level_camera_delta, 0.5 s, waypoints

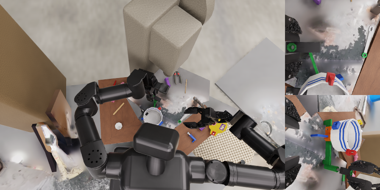R 269 1170 252, -81 58 11, 13 0 99, 54. L 82 1164 389, 24 96 -13, -48 0 -88, 22. Camera 1302, 1 95 32, 100 -1 0

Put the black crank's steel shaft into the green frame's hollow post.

R500500500500500500501 L499514500500500500478
